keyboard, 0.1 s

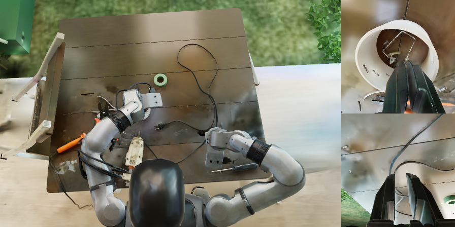R 127 878 206, 3 97 24, -99 0 12, 13. L -134 936 325, -3 99 13, 21 14 -97, 2. Camera 976, -1 95 31, 100 1 0

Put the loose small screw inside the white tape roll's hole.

R> x1 L> a1 f2 w1 x2
